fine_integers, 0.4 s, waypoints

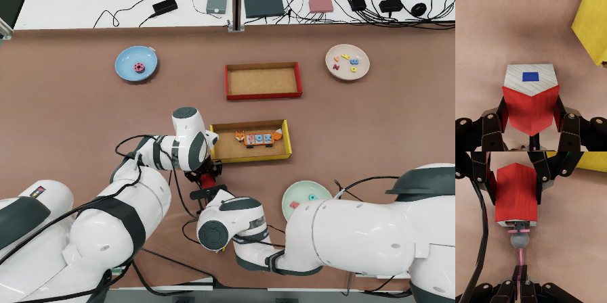R 82 92 27, 30 7 -95, 23 -97 0, 6. L 180 122 34, -35 -10 -93, 24 -97 1, 52. Camera -12 26 938, 33 2 -94, -1 -100 -2
8249,9239,2726,-30457,-3463,-4750,591,17976,12184,3375,30115,3664,-5661,5171

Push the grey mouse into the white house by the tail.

8326,9240,2622,-30491,-3726,-4823,0,17330,12603,3320,30134,3729,-5832,1193
